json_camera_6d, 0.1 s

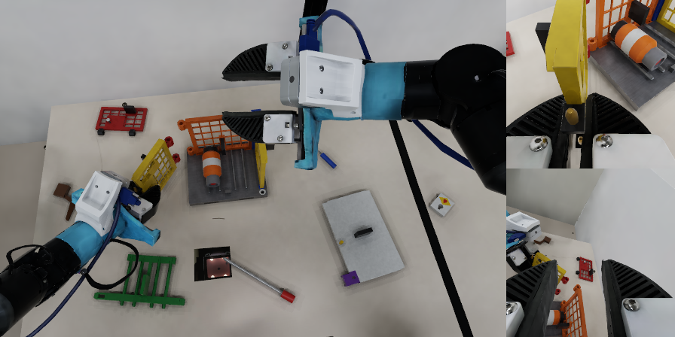R -23 -89 429, -92 -5 39, 3 -100 -5, 39. L -197 41 665, 38 -42 82, 88 43 -19, 8. Camera 686, 0 -42 -91
{"right": {"position": [-0.023, -0.089, 0.429], "rotation": [-0.394, 0.037, -0.919, 0.030, -0.998, -0.053], "gripper": 0.039}, "left": {"position": [-0.197, 0.041, 0.665], "rotation": [0.276, -0.798, -0.536, 0.884, 0.430, -0.186], "gripper": 0.008}}

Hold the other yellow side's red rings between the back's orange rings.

{"right": {"position": [-0.023, -0.089, 0.429], "rotation": [-0.394, 0.037, -0.919, 0.030, -0.998, -0.053], "gripper": 0.042}, "left": {"position": [-0.192, 0.033, 0.673], "rotation": [0.274, -0.801, -0.532, 0.882, 0.430, -0.192], "gripper": 0.000}}
